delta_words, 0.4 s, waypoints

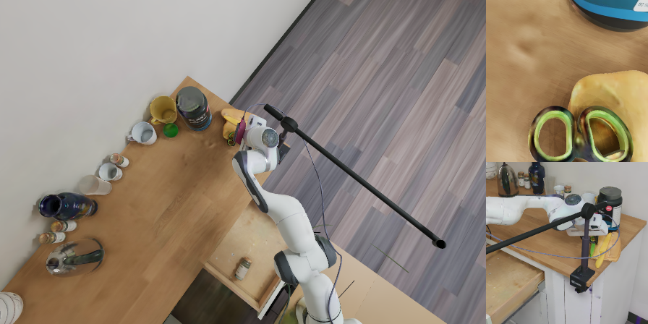R -11 1181 381, -34 89 30, 29 -21 93, 38. Camera 1230, 0 98 21, 100 0 0

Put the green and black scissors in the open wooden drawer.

R down 3 away 1 tipaway 0 close 38
